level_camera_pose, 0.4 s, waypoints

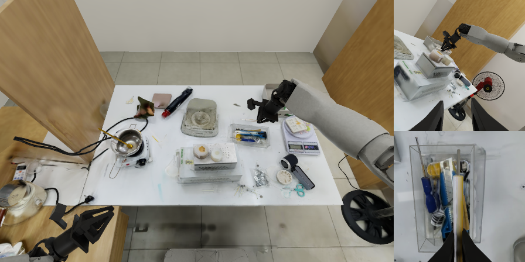R 291 736 521, -27 96 2, 13 1 99, 8. L -253 606 102, 80 -7 60, 43 -64 -64, 29. Base. Head 0 58. Camera 856, 0 85 53, 100 0 0
R573684380473596502513501599008 L437651275580493560543436436029 B500500500 E500500

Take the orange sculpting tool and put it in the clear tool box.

R573685381474596502512501599000 L436651275580493560543436436030
